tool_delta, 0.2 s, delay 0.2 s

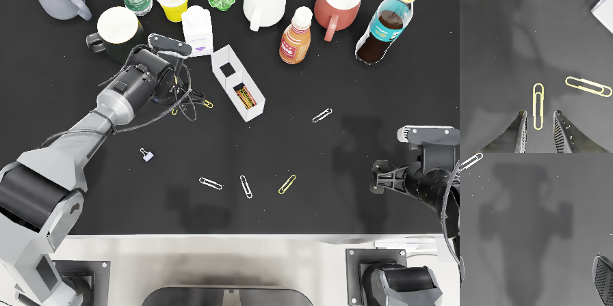R 302 742 153, 1 91 41, 100 -1 0, 98. L -113 842 325, 6 98 20, 96 0 -28, 19. Camera 893, 0 97 24, 100 0 0

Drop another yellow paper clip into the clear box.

R500500500500500500501 L499498509500498501501
